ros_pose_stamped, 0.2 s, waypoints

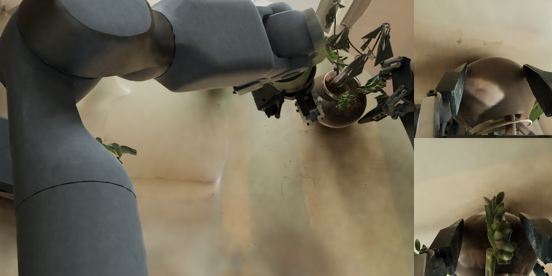R 604 -232 38, 9 48 -87, -98 18 0, 62. L 606 -130 40, 28 -43 -86, 95 22 20, 61. Camera -7 206 845, 55 -14 -82, -8 -99 12
right_pose: {position: {x: 0.6042, y: -0.2316, z: 0.0378}, orientation: {x: -0.618, y: 0.745, z: 0.162, w: 0.192}}
right_gripper: {position: 0.0618}
left_pose: {position: {x: 0.6057, y: -0.1299, z: 0.0396}, orientation: {x: 0.619, y: 0.739, z: -0.078, w: 0.255}}
left_gripper: {position: 0.0608}

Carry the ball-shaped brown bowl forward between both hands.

right_pose: {position: {x: 0.6029, y: -0.2086, z: 0.0725}, orientation: {x: -0.624, y: 0.734, z: 0.175, w: 0.202}}
right_gripper: {position: 0.0614}
left_pose: {position: {x: 0.5974, y: -0.1509, z: 0.0752}, orientation: {x: 0.623, y: 0.729, z: -0.096, w: 0.268}}
left_gripper: {position: 0.0601}
